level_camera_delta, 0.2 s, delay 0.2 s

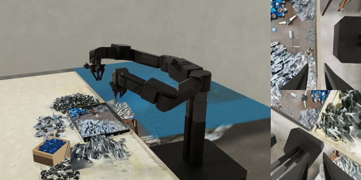R -244 631 1946, 13 93 -35, -74 33 59, 26. L -102 649 1671, -14 93 34, 92 0 39, 30. Base. Camera 802, 0 34 94, 100 0 0

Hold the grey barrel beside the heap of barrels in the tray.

R500500500500500500501 L500500500500500500499 B520500500
